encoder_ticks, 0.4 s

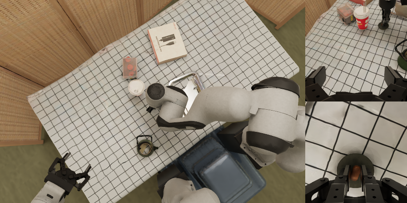R joints 39 28 -2 -124 2 152 149, 444 91 34, -1 0 -100, -38 92 0, 15. L joints -1 -8 51 -130 -39 105 89, 392 494 305, 38 -61 -69, -90 -43 -11, 85. Camera 318 198 1198, 12 -9 -99, -55 -83 0
2493,2372,2031,638,2066,3779,3743,15,2041,1959,2630,563,1607,3242,3057,85

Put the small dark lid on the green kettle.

2483,2289,2075,616,2078,3721,3678,0,2041,1959,2630,563,1607,3242,3057,85
